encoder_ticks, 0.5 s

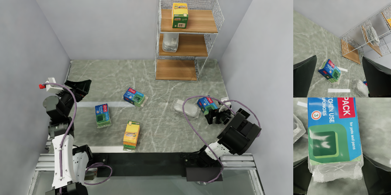R joints -45 87 25 9 -50 -44, 275 -419 30, 82 26 -51, 29 -96 -2, 83. L joints 17 39 35 2 26 -47, 295 295 312, 99 -15 -2, -8 -67 73, 85. Camera -170 0 974, 51 -1 -86, 0 -100 1
1533,3041,2330,2155,1481,1550,83,2236,2495,2449,2075,2343,1517,85

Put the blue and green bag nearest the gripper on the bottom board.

1478,3131,2263,2416,1313,1601,84,2236,2495,2449,2075,2343,1517,85
